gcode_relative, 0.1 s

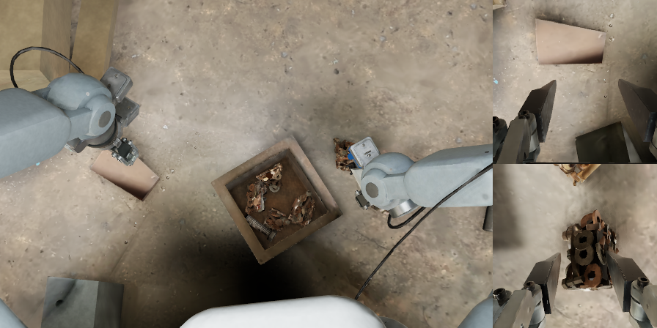R 317 -272 59, 8 -11 -99, 38 -91 13, 41. L 422 232 214, -1 0 -100, -60 -80 1, 56. Camera 107 20 1450, 21 -2 -98, -10 -99 0

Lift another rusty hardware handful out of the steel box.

T1 G91 G1 X0.5 Y0.2 Z-2.6 A0.0 B0.0 C0.0 S0.0
T2 G91 G1 X0.0 Y0.0 Z0.0 A0.0 B0.0 C0.0 S55.4
